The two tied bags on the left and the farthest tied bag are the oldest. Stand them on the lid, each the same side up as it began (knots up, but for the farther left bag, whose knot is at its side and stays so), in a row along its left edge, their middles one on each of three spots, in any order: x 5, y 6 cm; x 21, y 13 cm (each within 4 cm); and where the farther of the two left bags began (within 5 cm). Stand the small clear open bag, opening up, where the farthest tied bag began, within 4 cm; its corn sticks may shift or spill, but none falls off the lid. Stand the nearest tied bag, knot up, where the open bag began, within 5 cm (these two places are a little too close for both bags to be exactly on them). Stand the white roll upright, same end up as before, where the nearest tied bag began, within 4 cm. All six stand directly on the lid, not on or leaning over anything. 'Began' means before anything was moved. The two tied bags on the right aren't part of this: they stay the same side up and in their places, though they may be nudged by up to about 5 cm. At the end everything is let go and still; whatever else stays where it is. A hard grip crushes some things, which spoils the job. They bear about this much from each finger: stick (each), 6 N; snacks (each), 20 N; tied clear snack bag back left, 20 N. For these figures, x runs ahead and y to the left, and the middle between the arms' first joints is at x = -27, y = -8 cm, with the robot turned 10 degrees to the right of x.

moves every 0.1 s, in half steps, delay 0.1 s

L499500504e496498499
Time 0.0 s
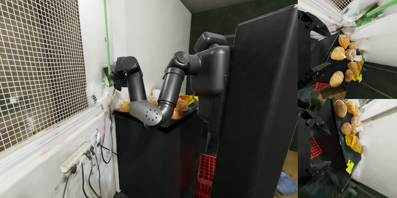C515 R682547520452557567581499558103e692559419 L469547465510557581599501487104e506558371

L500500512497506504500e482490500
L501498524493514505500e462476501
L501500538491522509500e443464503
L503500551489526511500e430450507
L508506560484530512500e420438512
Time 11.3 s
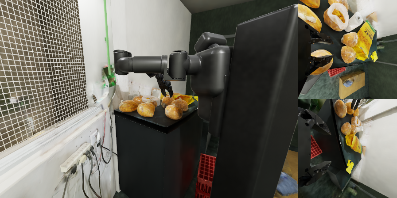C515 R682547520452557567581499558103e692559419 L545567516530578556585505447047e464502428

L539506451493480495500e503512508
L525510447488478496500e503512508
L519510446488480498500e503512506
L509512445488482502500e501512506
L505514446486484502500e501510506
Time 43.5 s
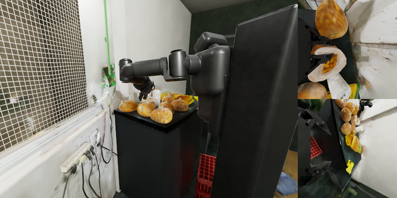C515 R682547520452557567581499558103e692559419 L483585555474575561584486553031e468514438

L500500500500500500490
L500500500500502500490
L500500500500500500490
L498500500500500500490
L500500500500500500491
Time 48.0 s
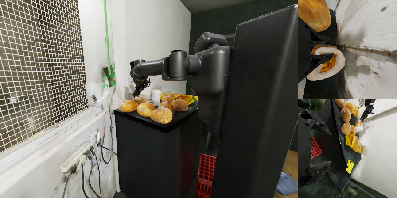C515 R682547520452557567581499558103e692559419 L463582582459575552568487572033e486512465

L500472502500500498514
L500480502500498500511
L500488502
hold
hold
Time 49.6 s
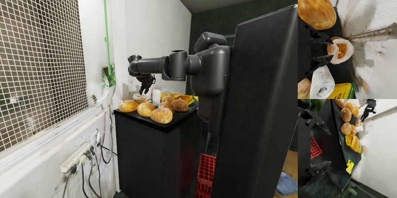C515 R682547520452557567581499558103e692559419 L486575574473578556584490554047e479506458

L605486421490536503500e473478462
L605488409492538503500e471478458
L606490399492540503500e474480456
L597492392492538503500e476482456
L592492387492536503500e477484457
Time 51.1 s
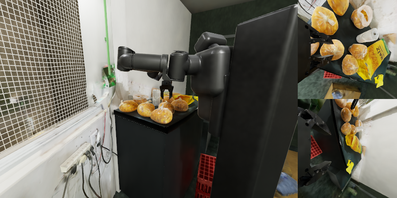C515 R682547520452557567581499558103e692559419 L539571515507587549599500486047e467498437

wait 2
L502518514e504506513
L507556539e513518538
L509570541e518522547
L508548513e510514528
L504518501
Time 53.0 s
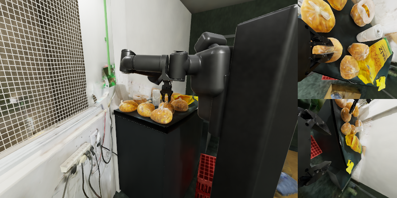C515 R682547520452557567581499558103e692559419 L540580521507587549599500486027e469501442

L500500500500500500489
L500500500500500500489
L500500500500500500495
L500500500500500500495
L500500500500500500495
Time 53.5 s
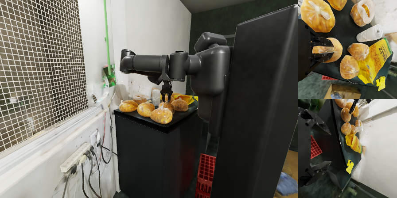C515 R682547520452557567581499558103e692559419 L540580521507587549599500486024e469500442

L500500500500500500505
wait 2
L483480518500496502500e502490502
L448432554500488502500e504468503
L428380583504484501500e504450503
L443374579508486499500e504454501
L474428541506494499500e504476501
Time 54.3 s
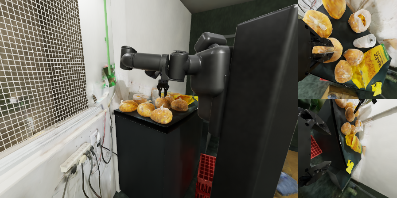C515 R682547520452557567581499558103e692559419 L530567530503588548600500493024e470495443

L494478511
L500496502
L500496502
L500496502
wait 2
L494502511500498500500e501502504
L479514538500492498500e506506515
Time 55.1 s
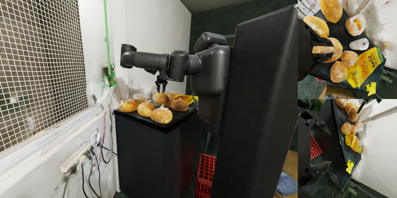C515 R682547520452557567581499558103e692559419 L528561534503587550600500495024e470493443

L457532565500486498500e512512530
L434550584500482500500e519518539
L422564588498480500500e522524545
L416570584498480502500e526528546
L420568568498482502500e525528542
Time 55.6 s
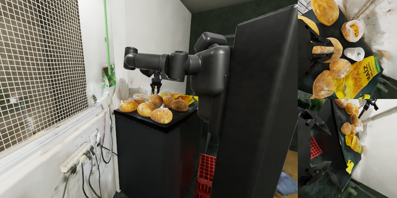C515 R682547520452557567581499558103e692559419 L514570553497586551600498508024e474496450

L435560548496486501500e522526533
L456542526496492501500e515518522
L485520510e507508511
L500506502
hold
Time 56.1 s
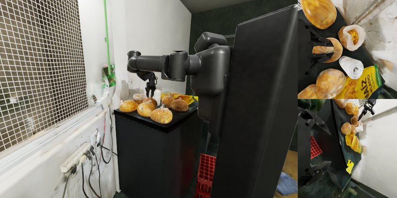C515 R682547520452557567581499558103e692559419 L502579562492587549599500517024e478500457

hold
hold
L500502500500500502540
L500500500500500502540
L500490500500500500540
L500478498500500500540
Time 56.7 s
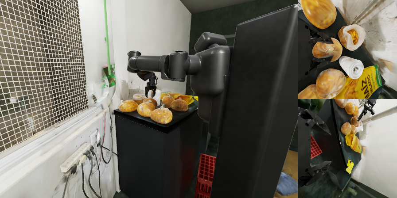C515 R682547520452557567581499558103e692559419 L503579562492587549599500517050e478500457

L498470500500500500540
L498468502502500500530
L496480503502500500517
L498492502500500500506
hold
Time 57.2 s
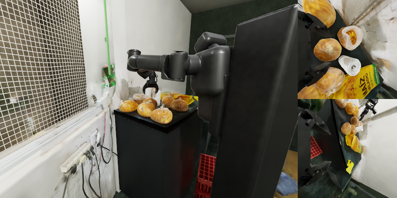C515 R682547520452557567581499558103e692559419 L503575562492587549599500516103e478498457

hold
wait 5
L505492521504502501500e507502509
L523472572514510504500e528508536
L552454626524518505500e556516564
L580454646526520501500e578526581
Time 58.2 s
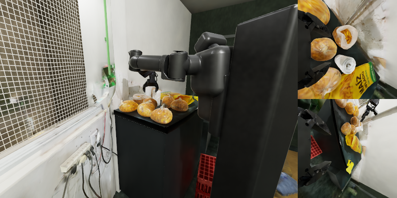C515 R682547520452557567581499558103e692559419 L504570572492583556599502512103e482499461

L592470631520518499500e588532578
L584492596513514496500e582532563
L563506555505510495500e558524538
L528510518e524512515
L508506503
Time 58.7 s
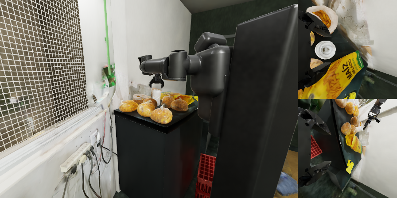C515 R682547520452557567581499558103e692559419 L521564597500574567600500499103e498504476

hold
hold
hold
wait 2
L498526502e498514498
L496572501e502536498
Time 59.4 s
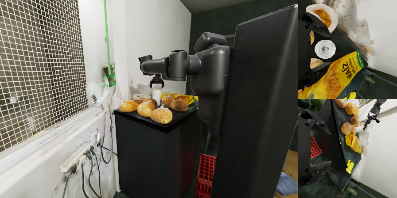C515 R682547520452557567581499558103e692559419 L521565597501574567600500499103e499505476

L497590496e502542498
L499562490e500526498
L501520496
hold
hold
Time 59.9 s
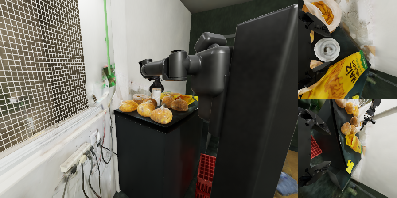C515 R682547520452557567581499558103e692559419 L521577597501575567600500499103e500511476

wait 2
L498500500502500500492
L500500500502500500492
L498502498500500502484
L498500500500500500484
L500498502500500500484
L500498502500500500484
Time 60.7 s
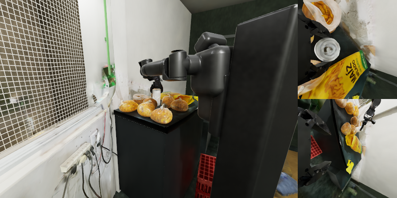C515 R682547520452557567581499558103e692559419 L521577597501574567600500499088e499511476

L500498500500500500485
L500498500500500500492
L500498500500500500492
L500498500500500500492
hold
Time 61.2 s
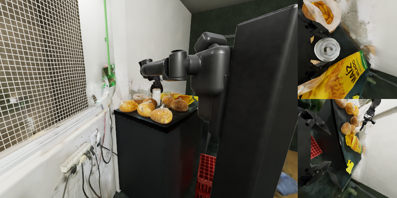C515 R682547520452557567581499558103e692559419 L521577597501574567600500499087e499509475

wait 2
L503452492e488478496
L514350468498504498490e464430481
L525254447504512499490e448392467
L522256457512514500490e454402464
L507366479510508501490e477450479
L497464496
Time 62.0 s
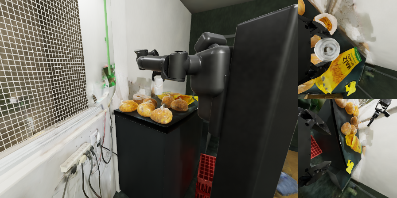C515 R682547520452557567581499558103e692559419 L525541586506575566600500492087e492495471

hold
L502498502
L502498502
L502496502
L502496502
L502496502
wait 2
L500500498e495502495
L502502488502504500490e485504490
L503508474502508500490e473508478
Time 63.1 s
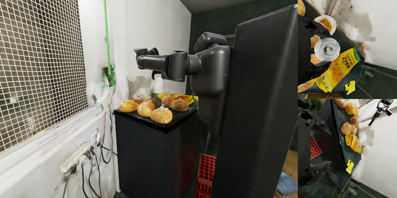C515 R682547520452557567581499558103e692559419 L525539585506575566600500491087e490494469

L504514458502510500490e462512469
L507518444502512500490e455514460
L511524429500514500490e450514451
L515528417500516500490e449516443
L519532406500516502490e448516437
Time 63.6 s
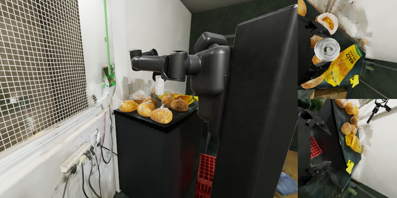C515 R682547520452557567581499558103e692559419 L529542572513573567598501480087e481497460

L522536394498518502490e451516431
L525536388498518500490e455516427
L525536388498516500490e459514428
L527534391496516499490e467512431
L526532398496514499490e474510438
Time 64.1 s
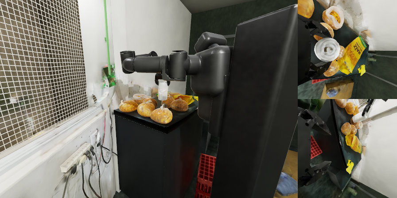C515 R682547520452557567581499558103e692559419 L536549546523573564594501465087e470500444

L521524414496510499490e479508447
L517520432496508499490e485506460
L509514459e492504473
L502506484e496502487
L499504496
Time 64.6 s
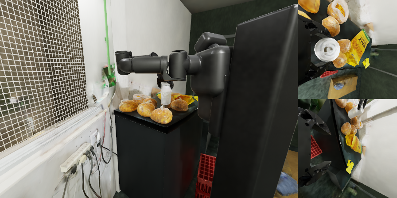C515 R682547520452557567581499558103e692559419 L541553530528574561591500458087e466502434

L498504498
L499504496
L498504498
L498504498
L506522487500502500490e497506492
L520564454499510504490e493520477
L547606407497520506490e491534462
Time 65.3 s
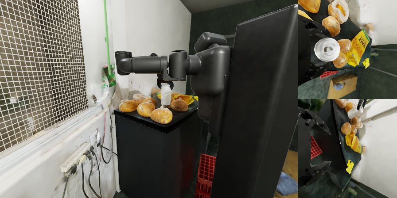C515 R682547520452557567581499558103e692559419 L542556528528574561590501457087e466503432

L570616370496524501490e490540452
L579594363495524495490e492536451
L560558397495518493490e495522463
L529524451497508496490e498510484
L506506489
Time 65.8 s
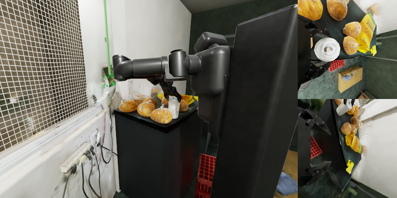C515 R682547520452557567581499558103e692559419 L556576504539574554581500442087e464510423

hold
hold
hold
L500498502500500500517
L500498500500500500517
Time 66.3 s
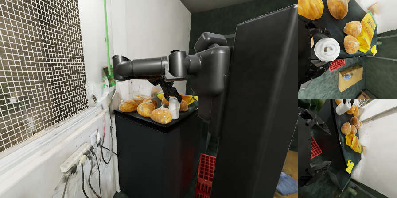C515 R682547520452557567581499558103e692559419 L556576503539574554581500442087e464510423

L500488500500500500514
L501480496498500500507
L498472500
L496470499
L496470499
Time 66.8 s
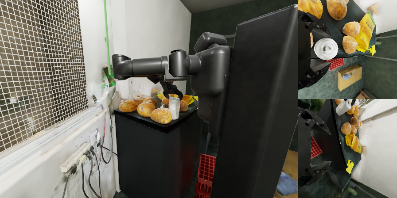C515 R682547520452557567581499558103e692559419 L557572503540574554581499442103e464508423

L498476502
L498478502
L498478498
L498486500
hold
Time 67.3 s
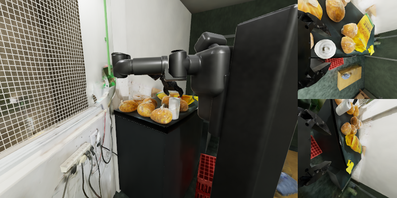C515 R682547520452557567581499558103e692559419 L556565503540574554581499442103e463506423

L498504498
L498504498
L498504498
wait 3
L494488497e499494496
L483456492e497480479
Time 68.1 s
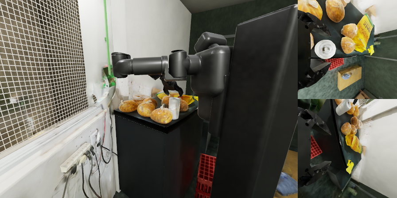C515 R682547520452557567581499558103e692559419 L556565503539575554581499442103e463505422

L472416484502498500500e495468461
L469392476e495464449
L473396472508500501500e497468449
L482426482508500501500e499480462
L491464493e500492482
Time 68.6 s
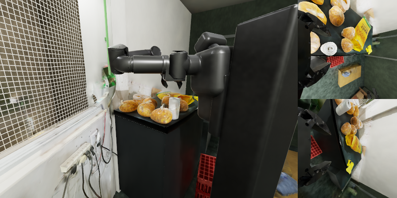C515 R682547520452557567581499558103e692559419 L551548496540575553581498442103e463499414

L496490499
hold
hold
hold
hold
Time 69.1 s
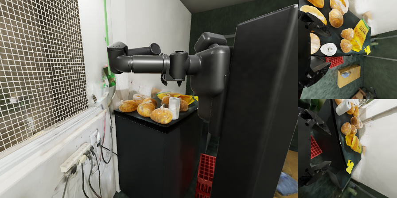C515 R682547520452557567581499558103e692559419 L550544495539574555581499442103e463498412

hold
hold
hold
hold
hold
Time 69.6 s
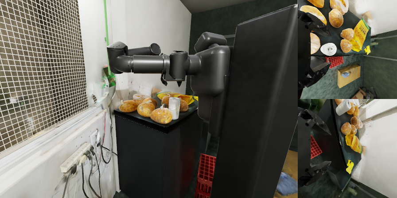C515 R682547520452557567581499558103e692559419 L550544495539574555581499442103e463498411

hold
hold
hold
hold
hold
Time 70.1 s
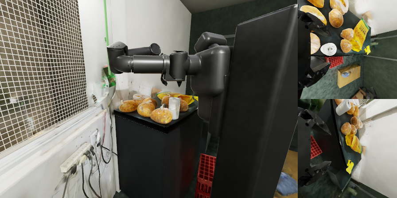C515 R682547520452557567581499558103e692559419 L550544495539574555581499442103e463498411

done
